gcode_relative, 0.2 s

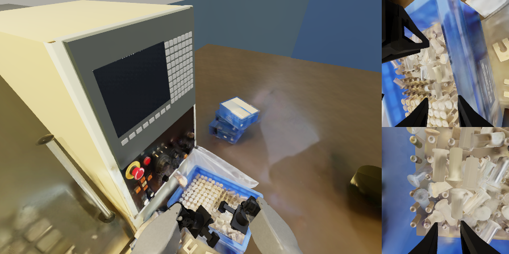R 511 -113 159, 10 24 -97, 88 -48 -2, 24. L 487 2 228, 18 -55 -82, -57 62 -54, 32. Base. Camera 155 61 1049, 76 1 -65, -1 -100 -3

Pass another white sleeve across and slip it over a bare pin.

T1 G91 G1 X4.3 Y3.9 Z1.3 A0.3 B-0.4 C-0.3 S24.4
T2 G91 G1 X0.4 Y-0.2 Z0.2 A0.0 B0.0 C0.0 S32.3
